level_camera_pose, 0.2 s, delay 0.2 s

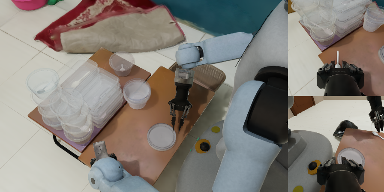R 133 1082 615, -14 67 -73, -97 7 25, 21. L -154 1100 503, -16 82 55, 96 1 28, 27. Camera 1143, 0 81 59, 100 0 0
R533770404486567427403507525021 L462775376484582555596501528027

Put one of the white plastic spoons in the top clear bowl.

L460782378485582556597500526026
